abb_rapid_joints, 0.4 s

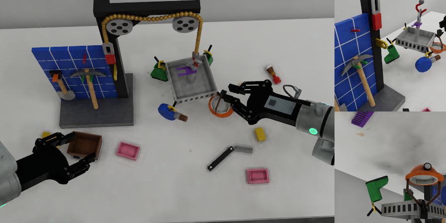R joints 17 104 73 54 125 -48 -114, 415 -92 134, 51 78 -35, -84 54 -4, 17. L joints 0 -70 -45 -90 28 -21 112, 317 203 142, 52 -62 -59, -76 -65 1, 49. Camera 102 53 794, 39 -2 -92, -6 -100 0
T_ROB_R: MoveAbsJ [17.2,103.9,72.8,53.9,124.7,-48.0,-114.2], vmax, fine, tool0;
T_ROB_R: g_MoveTo 17.3;
T_ROB_L: MoveAbsJ [0.3,-70.4,-45.0,-89.5,28.0,-21.1,112.2], vmax, fine, tool0;
T_ROB_L: g_MoveTo 49.1;

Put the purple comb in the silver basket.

T_ROB_R: MoveAbsJ [14.5,101.5,72.8,57.1,124.6,-48.8,-113.1], vmax, fine, tool0;
T_ROB_R: g_MoveTo 17.1;
T_ROB_L: g_MoveTo 49.0;
